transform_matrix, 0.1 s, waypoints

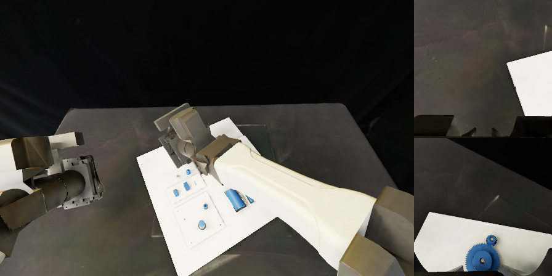R 453 87 67, 61 44 -66, 59 -81 0, 53. L 329 300 113, 57 9 -82, 15 -99 0, 21. Camera 173 26 553, 56 -3 -83, -7 -100 -1
right matrix: 0.530 0.591 0.607 0.453 0.391 -0.806 0.443 0.087 0.752 0.003 -0.659 0.067; gripper: 0.053
left matrix: 0.807 0.150 0.571 0.329 0.121 -0.989 0.090 0.300 0.578 -0.003 -0.816 0.113; gripper: 0.021

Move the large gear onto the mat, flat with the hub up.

right matrix: 0.541 0.592 0.597 0.466 0.400 -0.806 0.437 0.097 0.740 0.003 -0.673 0.042; gripper: 0.055
left matrix: 0.811 0.145 0.567 0.329 0.114 -0.989 0.091 0.300 0.575 -0.009 -0.818 0.113; gripper: 0.022
